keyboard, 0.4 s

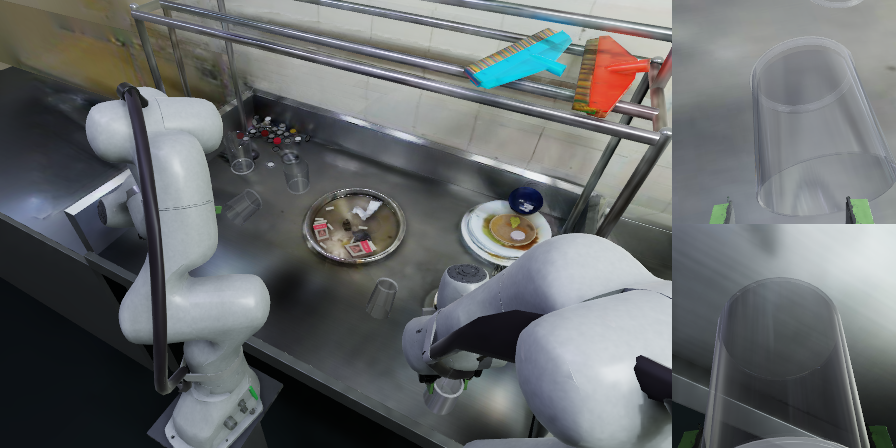R 248 913 440, 5 99 -12, 100 -4 8, 69. L -392 888 1025, 60 48 64, 74 -3 -67, 50. Camera 984, 0 69 73, 100 0 0

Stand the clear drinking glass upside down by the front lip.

R> f11 s1 x40 L> a9 f4 w4 i1 q1 j1
